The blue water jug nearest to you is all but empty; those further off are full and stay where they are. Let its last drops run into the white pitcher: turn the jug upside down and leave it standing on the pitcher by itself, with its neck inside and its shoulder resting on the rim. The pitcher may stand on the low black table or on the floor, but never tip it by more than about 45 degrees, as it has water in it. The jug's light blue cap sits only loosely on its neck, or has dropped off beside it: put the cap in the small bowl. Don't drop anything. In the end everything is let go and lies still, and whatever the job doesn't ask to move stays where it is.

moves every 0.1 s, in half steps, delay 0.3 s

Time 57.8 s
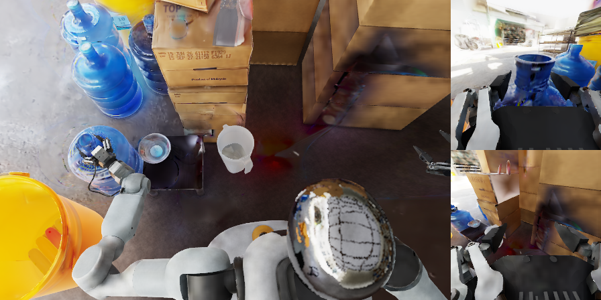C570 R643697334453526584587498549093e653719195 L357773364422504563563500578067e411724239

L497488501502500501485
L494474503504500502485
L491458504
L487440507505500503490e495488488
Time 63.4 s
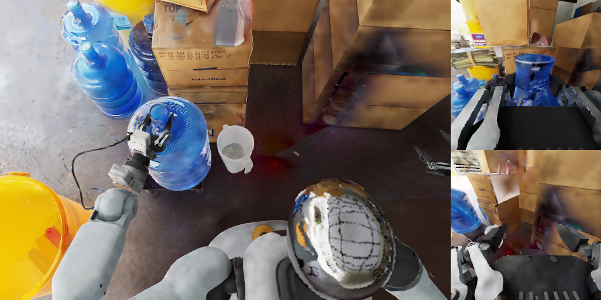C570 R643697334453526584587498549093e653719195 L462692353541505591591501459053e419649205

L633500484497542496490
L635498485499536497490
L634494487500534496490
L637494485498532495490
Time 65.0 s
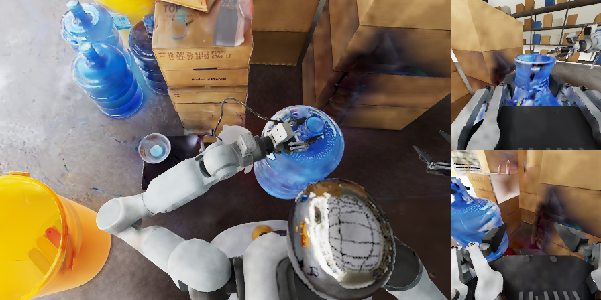C570 R643697334453526584587498549093e653719195 L571692340593504535535501406053e423726280

L570544487498508499490
L556560489496508498490
L545568488494508499490
L532584487496508500490
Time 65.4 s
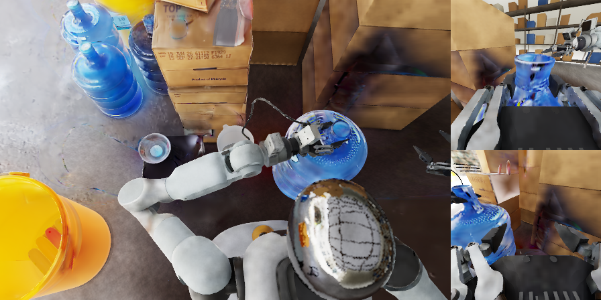C570 R643697334453526584587498549093e653719195 L589697338595504530529502404053e435728293

L524590490496506498490
L513602493494506499490
L507610490494506499490e497520476
L506614494496504500490
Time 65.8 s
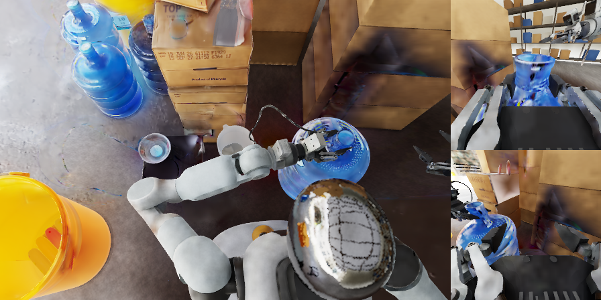C570 R643697334453526584587498549093e653719195 L596711337597503526526502403053e439733293

L506616492496504500490
L506614492494504499490
L506612492494504499490
L507604490
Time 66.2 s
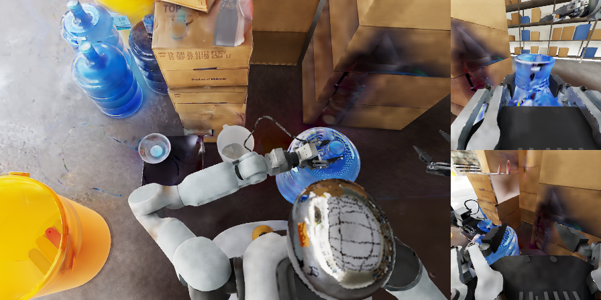C570 R643697334453526584587498549093e653719195 L596732337597503523523502403053e438737288

L510596490
L510582490496504498490
L510572490496504498490
L509558491
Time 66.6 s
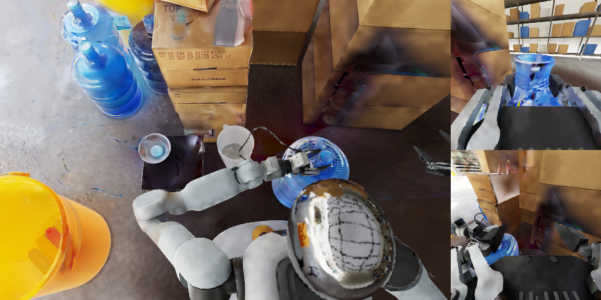C570 R643697334453526584587498549093e653719195 L596754337597504522522502402053e440742284

L511550488495504497490
L512534486495504497490
L510524490
L511512488
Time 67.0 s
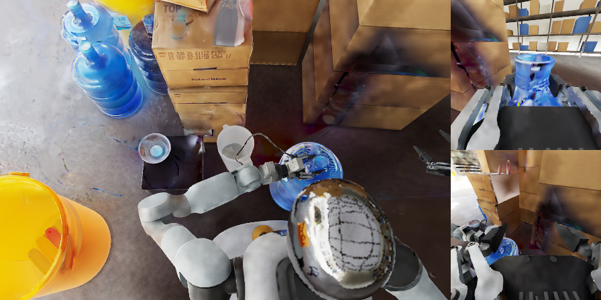C570 R643697334453526584587498549093e653719195 L595769337598505521521502402053e442746283

L511508488
L509508487
L509508487
L509508487
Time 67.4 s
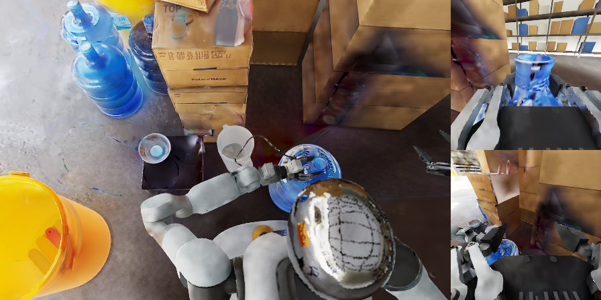C570 R643697334453526584587498549093e653719195 L596772337598504520520501402053e444747282

L509508487
L506508489
L506506489
L504506488
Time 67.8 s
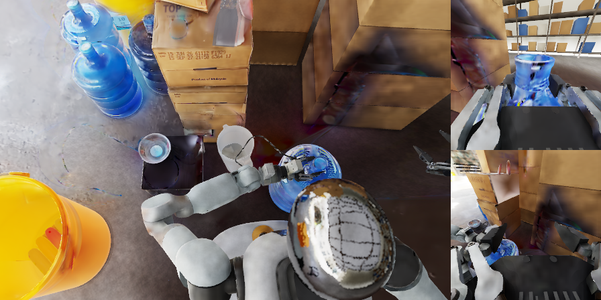C570 R643697334453526584587498549093e653719195 L596772337598503520520501402053e444747283

L503506490
L503506490
L503502495499502502533
L500500500499502502533
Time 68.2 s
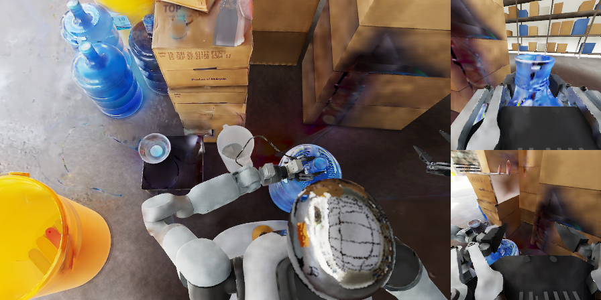C570 R643697334453526584587498549093e653719195 L596772337598503520520501402053e444747283

L475496500500500500526
L448496504502498501509
L423498500
L414494495
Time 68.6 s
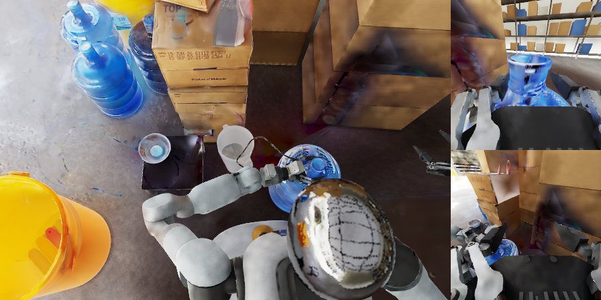C570 R643697334453526584587498549093e653719195 L597772335598503518518499402079e443747282

L396504504504502514500
L383510511507506526500
L372516532509510539500
L370524535510512546500
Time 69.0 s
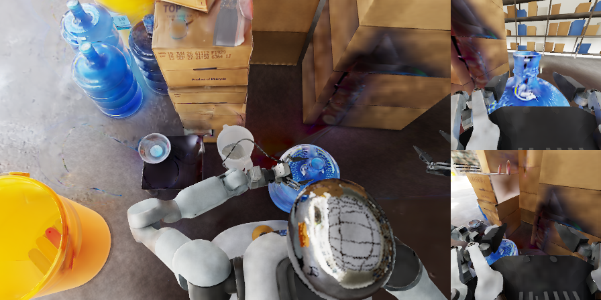C570 R643697334453526584587498549093e653719195 L579774332598507517517500401084e431739277

L371532547512512550500
L374540546510514553500
L375544552509512555500
L375546556511510556500
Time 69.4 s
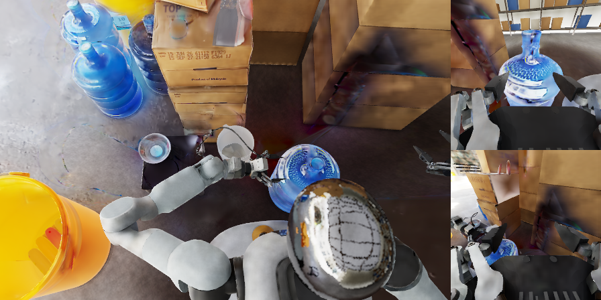C570 R643697334453526584587498549093e653719195 L554780336593537508505508400084e419724275

L381546554508512557500
L381542557508512557500
L395536557509510552500
L403534550506508548500
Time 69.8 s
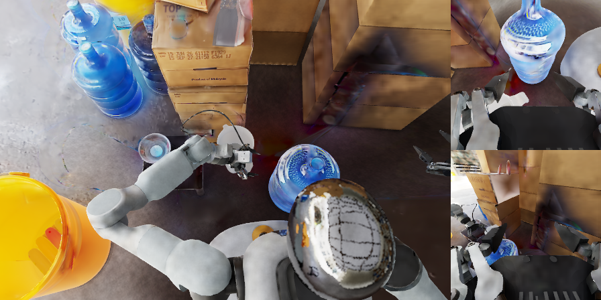C570 R643697334453526584587498549093e653719195 L532789342574567502491512401084e416713279

L418528543505506541500
L428524541506504535500
L442518533503504529500
L451512528503502524500
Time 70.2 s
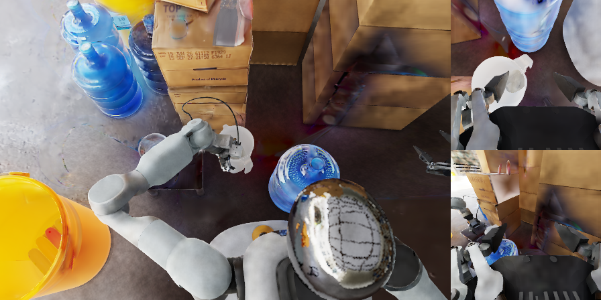C570 R643697334453526584587498549093e653719195 L510799351542591499477510403084e420706288

L472504523504500514500
L488498514
L492496511
L491496513
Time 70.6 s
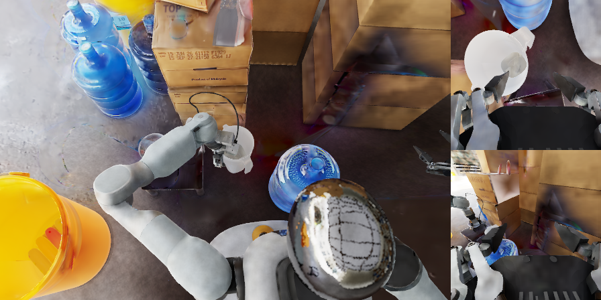C570 R643697334453526584587498549093e653719195 L502802355527596499472507404084e422703293

L491496513
L494496508
L497496505
L498498504
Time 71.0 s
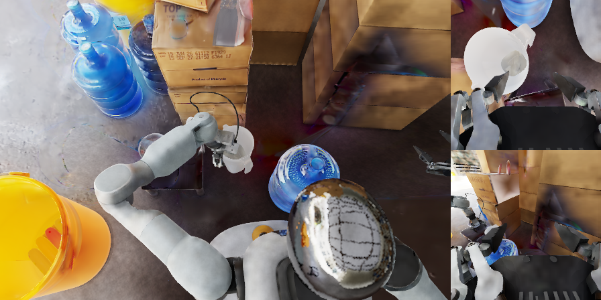C570 R643697334453526584587498549093e653719195 L501802356527596499473507404084e422703293

hold
hold
L506516501501500498460
L511534501501500498460
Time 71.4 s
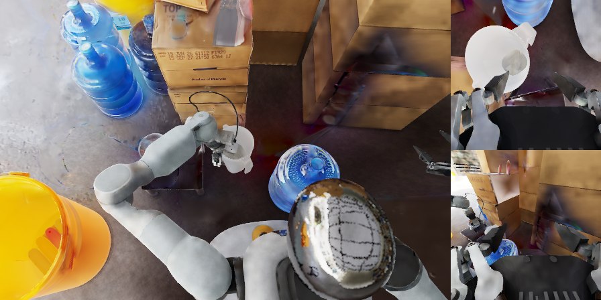C570 R643697334453526584587498549093e653719195 L501802356526596500473507404084e422703293

L518548496501500498460
L521554495501502498479
L517552493498502499491
L514548494
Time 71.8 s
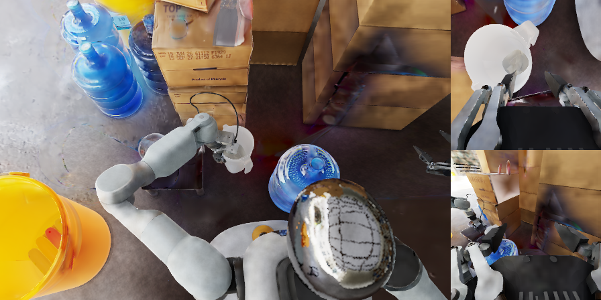C570 R643697334453526584587498549093e653719195 L502806357527596501474509404050e423705294

L513540498
L509536496
L506526497
L505520496
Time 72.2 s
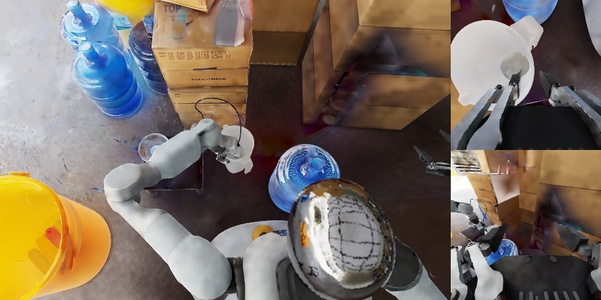C570 R643697334453526584587498549093e653719195 L506815357528596501473509404036e426709295

L504512497
L502508496
L502506496
L503504495
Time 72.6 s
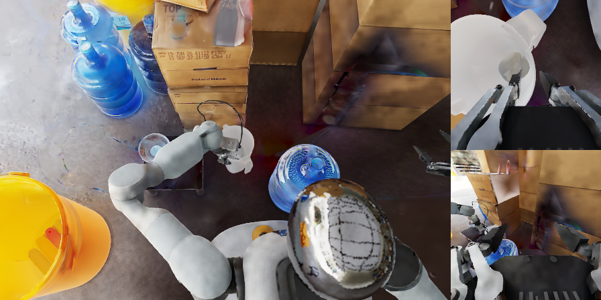C570 R643697334453526584587498549093e653719195 L507819357528596501473509404036e428711296

L503504495
L502502496
hold
hold
hold
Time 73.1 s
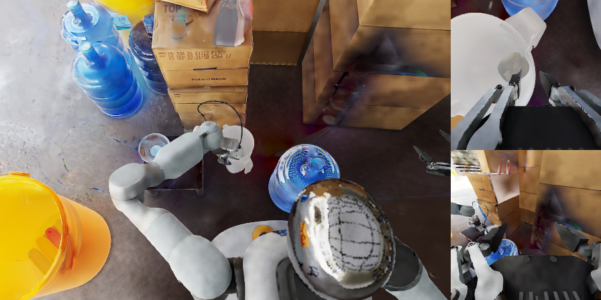C570 R643697334453526584587498549093e653719195 L507820357528596501473509404036e428712297

L502502496500500500465
L503504495500500500465
L503504495500500500476
L499500502502500501494
L497498505
L497498505
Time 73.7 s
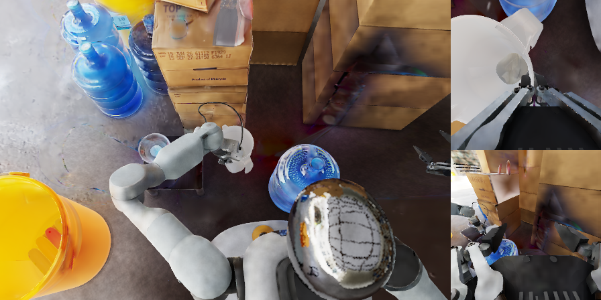C570 R643697334453526584587498549093e653719195 L508821355528596500473508404006e428712296

L497496505
L497494505
L497486505
L497478505
L499470506
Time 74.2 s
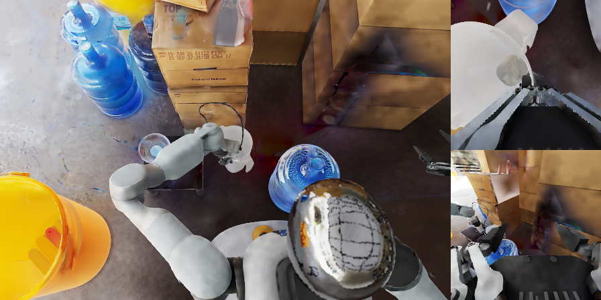C570 R643697334453526584587498549093e653719195 L508821355528596500472508404005e428712296

L506462510
L514462512
L514468512
L510476510
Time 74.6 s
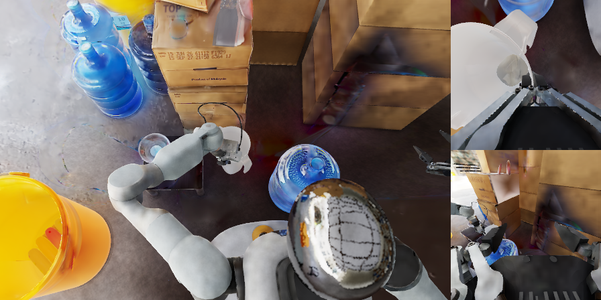C570 R643697334453526584587498549093e653719195 L506819354526597500473507404005e427711296

L510478512
L509480514
L510480515
L511480513
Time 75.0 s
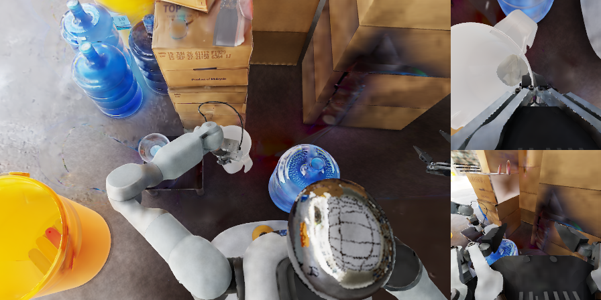C570 R643697334453526584587498549093e653719195 L506817354526597499473507404005e427710296

L510480515
L508486511
L504492505
hold
hold
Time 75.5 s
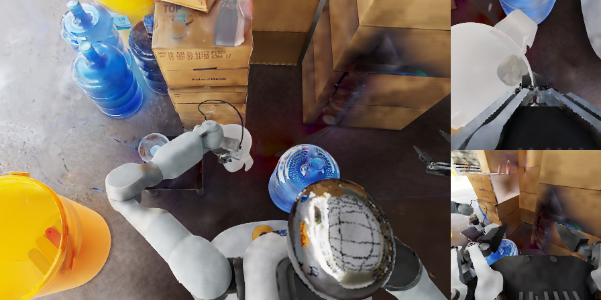C570 R643697334453526584587498549093e653719195 L507815355527596501473508404005e427709296

hold
hold
L496500498500502500496
L494500494500504500496
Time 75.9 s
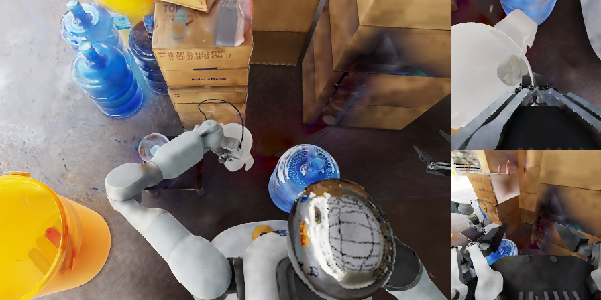C570 R643697334453526584587498549093e653719195 L507815355527596501473508404005e427709296

L487500486500512500496
L482502479500516500496
L474504473500520500496
L469506468499524502496
L469504465497528501496
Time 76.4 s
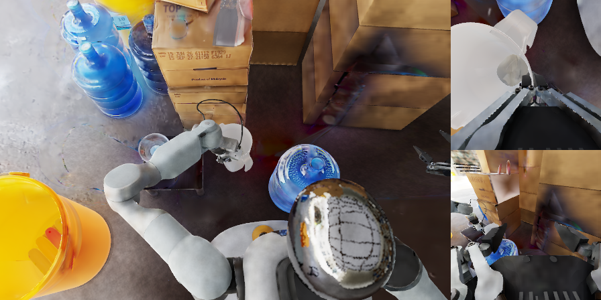C570 R643697334453526584587498549093e653719195 L506814354528596500467509406005e425708295

L469504465499530502496
L466504466499530502496
L464504465499532502496
L466504466497532501496
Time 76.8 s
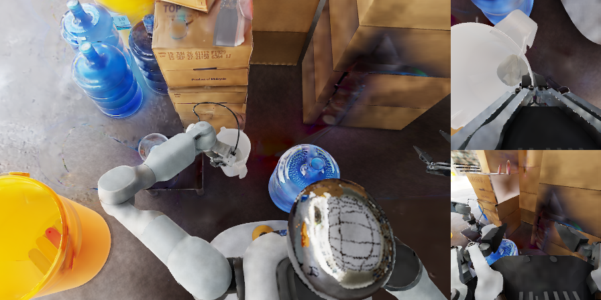C570 R643697334453526584587498549093e653719195 L500814348528596494450509414005e423706293

L470504466498530499496
L472506472500526500496
L471508473499524502496
L478510477499522502496
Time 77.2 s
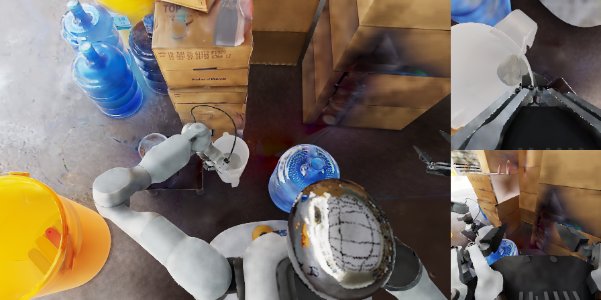C570 R643697334453526584587498549093e653719195 L494814342525596488431509428005e420703291

L483514477497520501496
L486518484497514501496
L489520487500508500496
L495520493
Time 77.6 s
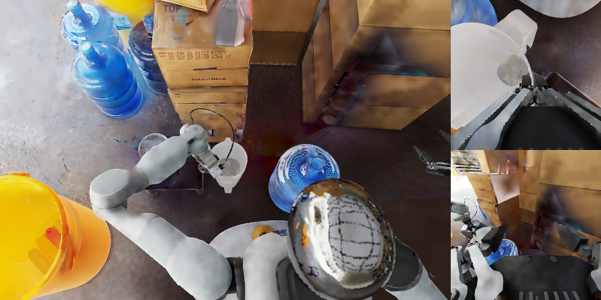C570 R643697334453526584587498549093e653719195 L489815338522596484419509442005e419702289

L498520490
L500520491
L499520493
L499516493
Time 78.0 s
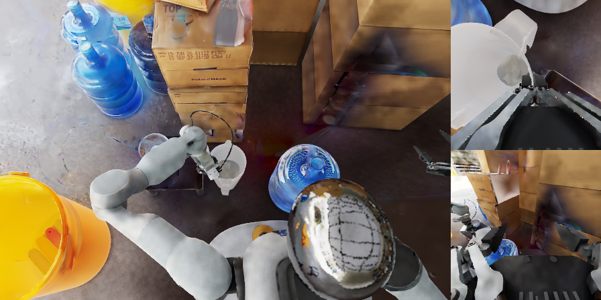C570 R643697334453526584587498549093e653719195 L487818337521596483416509447005e419703289

L500514491
L500510491
L501508494
L501506494
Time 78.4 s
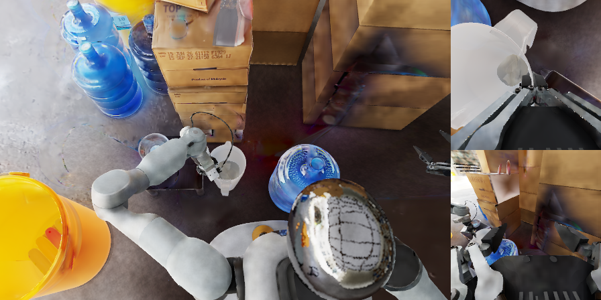C570 R643697334453526584587498549093e653719195 L487820337521596483416509447005e420704289

L501506494
L501506494
L500504496
hold
hold
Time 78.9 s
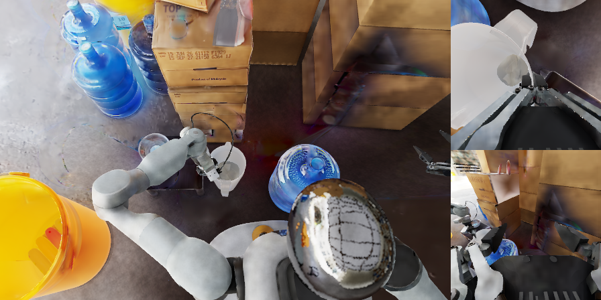C570 R643697334453526584587498549093e653719195 L487821336521596483416509447005e420704289

R496520516499502506460 L501500498498500499540
R489540533498504512460 L501500498498500499540
R480560546495504518460e507480495 L492482498500500504540
R477572551496504520460e514468496 L491460495498500504537
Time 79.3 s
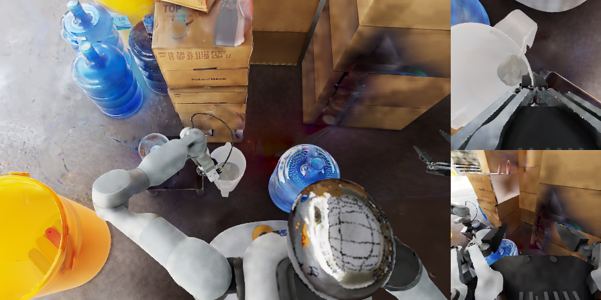C570 R644698336454526585588499548084e653719195 L488820336523596482416510447011e420704289

R472598557490506524460 L497434496500502500525
R469606563487510529460 L496422498500502500514
R462610563486512531474e519504524 L523426487494484494500
R461616561486514531490e520504526 L547436480490468490500
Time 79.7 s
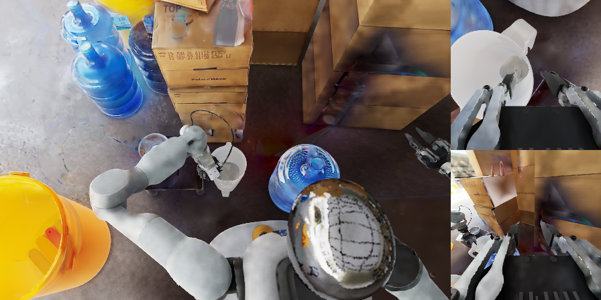C570 R641710345455522586589511544034e654717196 L487814336522596482416509447059e419702289

R463626557483514527500 L558458467484462487500
R466622559481512526500 L568474466482458486500
R469618563480506521500 L572492463481456485500
R473618567476504515500 L574502462481456485500
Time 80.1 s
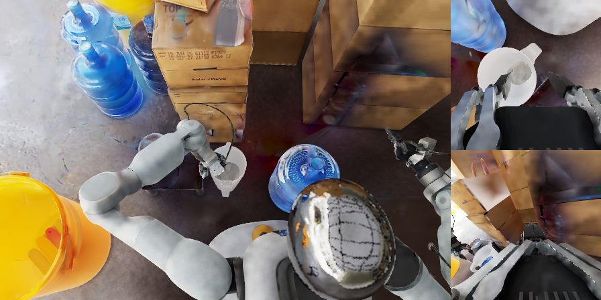C570 R634736360461522589588536530000e659720203 L496798334532593482429511430068e416698285

R479618570475500509500 L572508463478456486500
R479616570474494507500 L573512464478456486500
R477618569473490504500 L571520465478456486500
R474620566477490501500 L570524462478456486500
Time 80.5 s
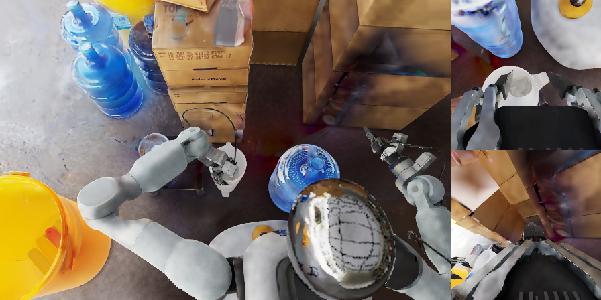C570 R629757371461530587584550521000e664725216 L510797329546587483454507411068e415700282

R473622560480488499500 L568530466478456486500
R466626555480486499500 L565532467476456485500
R469628549481482497500 L562540469475456487500
R469628542483478498500 L561544471476458490500
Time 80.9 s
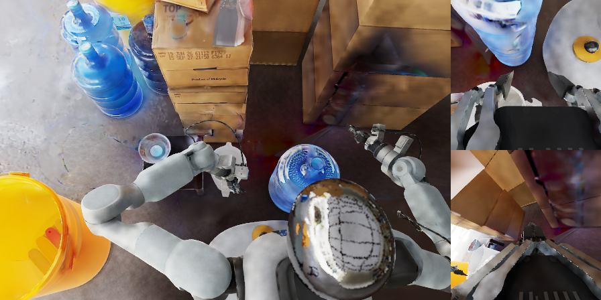C570 R623780385454543578581555518000e670728239 L526801324561579489487496401068e415708279

R477634526480472494500e464534610 L555550473474458489500
R482638513480468491500e460522619 L549556476473456490500
R499630486477462488500 L535568485472456492500
R505622462473456488500 L531572489472456492500
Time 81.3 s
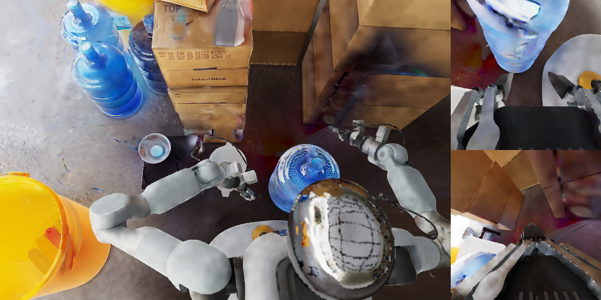C570 R613810393441554560579556527000e664737263 L540809319571571501523477405068e417720274

R526594439474454484500 L519580494473456495500
R538572420475454482500 L515582492473456495500e525550482
R547552412477456483500 L510578494475460496500e525544482
R546538413480458487500 L506576489479464498500
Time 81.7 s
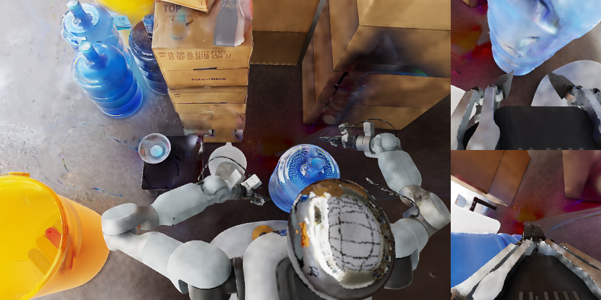C570 R612833385431567528571555543000e656738284 L547823318573568512551459424068e421731270

R543526423483464489500 L503566490481468497500
R540522433485470490500 L503558490483474498500
R534514445489476492500 L500548496487478500500
R525512457492480494500 L500538496489482499500
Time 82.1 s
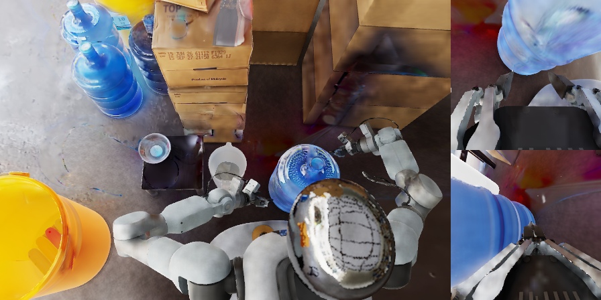C570 R620841368434575498562556555000e652735296 L549836318570568520566448446068e426739266

R514506478495488497500 L500522496494490499500
R503502495 L498510495
hold
L500502496
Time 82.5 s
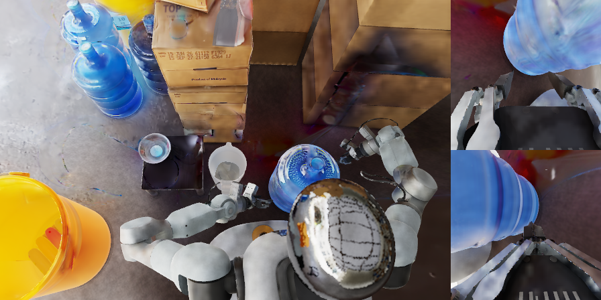C570 R626844357440578481555557561000e649734300 L549844318568570525573443461068e429744263

L500502496
L500502496
L500502496
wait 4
L503500499500500500460
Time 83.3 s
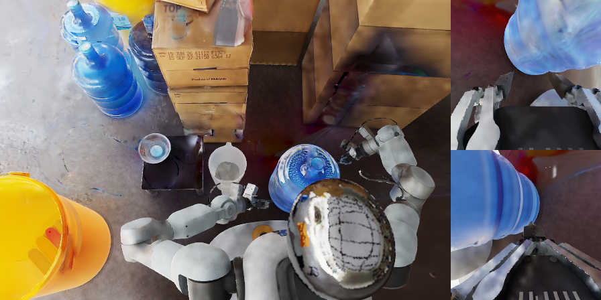C570 R626844357440578481555557561000e648734301 L549844318568569525573443461068e429745263

R498500499 L504500502500500500460
R491502495 L510500503500500500460
R486502492 L515500506499500502461
R478502486 L524498510497502501473
R472500485 L528496515500502500487
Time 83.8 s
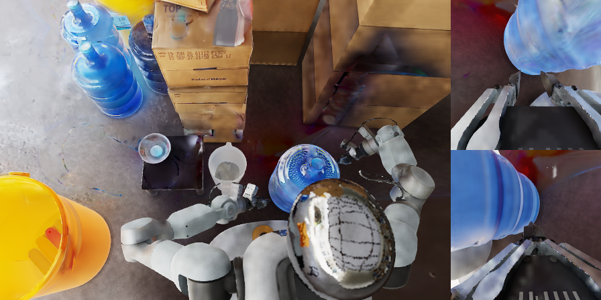C570 R625844357440578481555557561000e648734301 L550845318568569525573443461034e430745263

R468500483501500503500 L529496522
R467498485 L529498518
R474498486e516488491 L525498518
R479498489e513486498 L519498515
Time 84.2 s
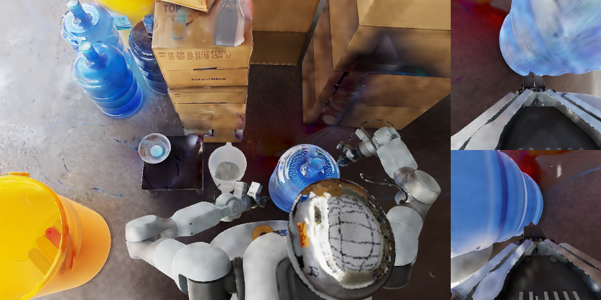C570 R621844355440578481555557561000e652734297 L555844319568570523572443461000e433747265

R480500483496498503500 L518490517
R469498486495498504500 L524480519502500496500
R465498484496496507500 L530472520504500493500
R454496480495494509500 L537464524506500489500
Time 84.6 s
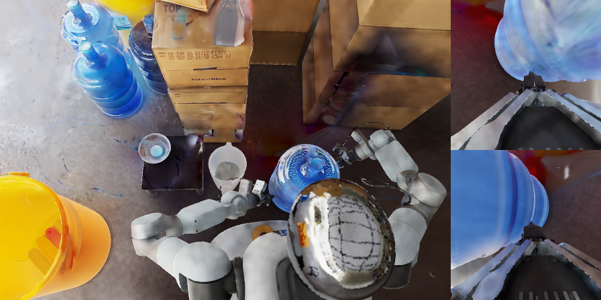C570 R616844352439577481554558561000e655732295 L560844322567570523573443462000e436749267

R451488481495496509500 L538456527506500489500
R449480482496496512500 L541446526507500490500
R448466484498494512500 L542430527507500490500
R449454489498496512500e516478499 L546416524507500488500
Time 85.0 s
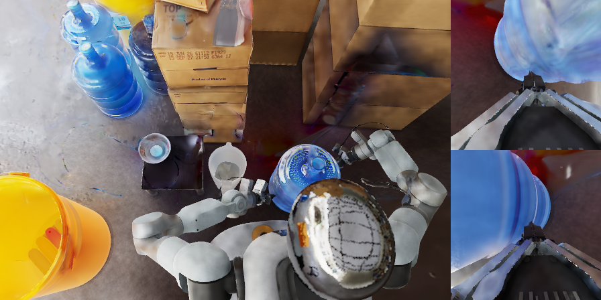C570 R616844352439577481555558560000e655732294 L559844322567570523573443462000e437749268

R447448492497496514500e517476502 L543410525508500486500
R448452486496494512500 L543412521508500486500
R447460485496494512500 L542424520507502488500
R446466487498494512500 L542432520507502488500
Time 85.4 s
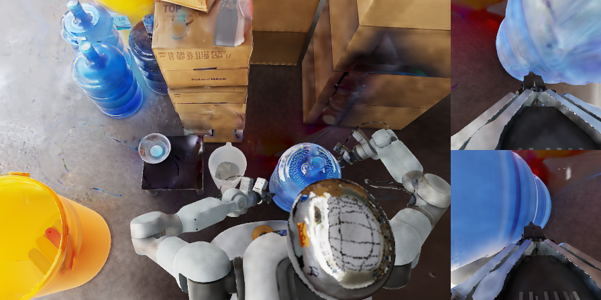C570 R617838352439577481555558560000e659728293 L559839323567571523573443462000e435748268

R445474489497494514500 L539440521507500488500
R445480489497496514500 L540446519507500488500
R445482489495496513500 L542450520506500489500
R445484489495496513500 L542450520506500489500
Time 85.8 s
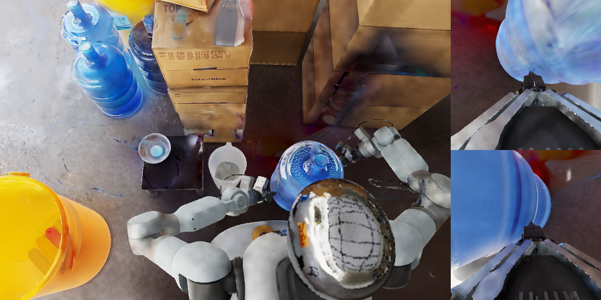C570 R617835351440577481555558560000e661725292 L559835323567570523573443462000e434747268

R445484489498494512500 L543450518507502488500
R445486489498494512500 L543450518507502488500
R446486487498496512500 L543450518507502488500
R446484487496496512500 L543450518507502488500
